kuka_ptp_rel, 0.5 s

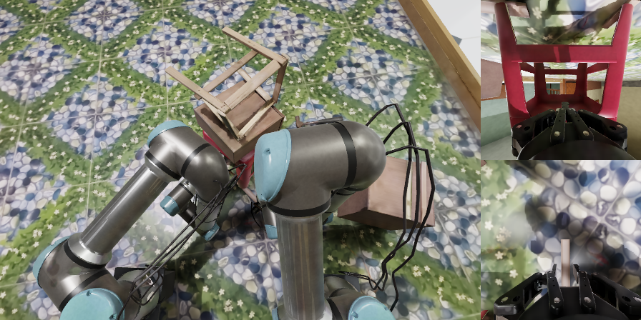R joints 101 -38 138 -190 -90 -34, 338 -111 42, 0 0 -100, -71 71 0, 41. L joints 51 -9 119 -286 -90 0, 523 66 210, 78 -62 -7, 62 79 0, 1. Camera 165 -26 1056, 36 2 -93, 3 -100 -1

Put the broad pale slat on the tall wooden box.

R: PTP_REL {A1 0.07, A2 2.33, A3 -0.94, A4 -1.40, A5 0.00, A6 -0.04}
R: GRIP(36.7)
L: PTP_REL {A1 -0.03, A2 -1.97, A3 -0.06, A4 2.01, A5 0.03, A6 0.00}
L: GRIP(0.0)
